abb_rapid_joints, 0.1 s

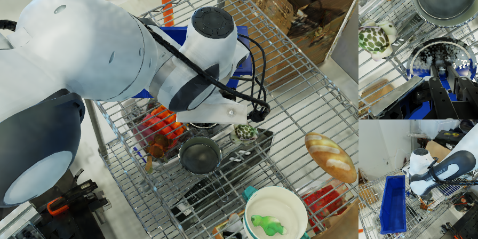R joints 6 48 11 -100 -5 152 -43, 651 203 58, 6 12 -99, -87 50 1, 18. Camera 341 -244 931, 24 44 -86, 88 -48 0
MoveAbsJ [5.9,47.8,10.6,-99.6,-5.2,152.4,-42.8], vmax, fine, tool0;
g_MoveTo 18.0;

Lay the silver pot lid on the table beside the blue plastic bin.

MoveAbsJ [6.5,51.7,10.0,-96.8,-5.5,153.8,-42.8], vmax, fine, tool0;
g_MoveTo 0.2;
